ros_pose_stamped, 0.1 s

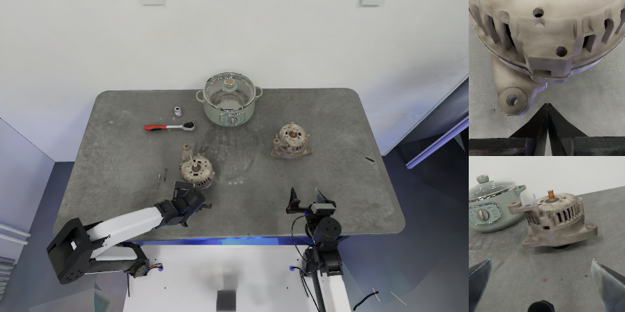R 233 -275 155, 98 13 -17, 8 -97 -25, 88. L 239 134 60, 59 -5 -81, -12 -99 -3, 0. Camera -107 -16 979, 50 -1 -86, 0 -100 1
right_pose: {position: {x: 0.2333, y: -0.2755, z: 0.1549}, orientation: {x: -0.764, y: 0.049, z: -0.631, w: 0.123}}
right_gripper: {position: 0.0878}
left_pose: {position: {x: 0.2386, y: 0.1338, z: 0.0600}, orientation: {x: 0.948, y: -0.061, z: 0.311, w: 0.004}}
left_gripper: {position: 0.0000}

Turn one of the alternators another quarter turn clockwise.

right_pose: {position: {x: 0.2333, y: -0.2754, z: 0.1550}, orientation: {x: -0.764, y: 0.048, z: -0.631, w: 0.122}}
left_pose: {position: {x: 0.2465, y: 0.1290, z: 0.0568}, orientation: {x: 0.945, y: -0.059, z: 0.320, w: 0.022}}
